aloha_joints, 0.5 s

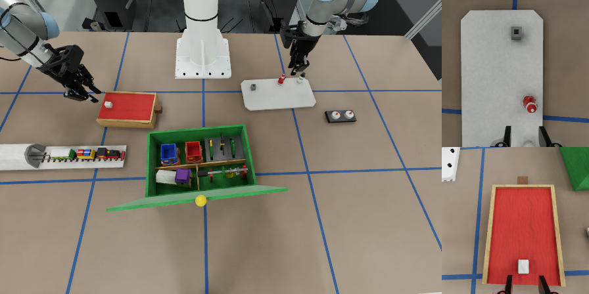R joints 37 -105 115 -40 121 -14, 307 -401 109, 2 34 -94, 100 -6 0, 37. L joints -10 -72 -134 -109 -97 4, 178 378 108, 0 0 -100, -100 -5 0, 38. Camera 804 7 707, -41 7 -91, 6 100 5
[-0.174, -1.261, -2.336, -1.905, -1.685, 0.069, 0.44, 0.651, -1.832, 2.002, -0.699, 2.112, -0.250, 0.43]

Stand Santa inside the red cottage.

[-0.145, -1.279, -2.348, -1.877, -1.664, 0.049, 0.44, 0.651, -1.832, 2.002, -0.699, 2.112, -0.250, 0.43]
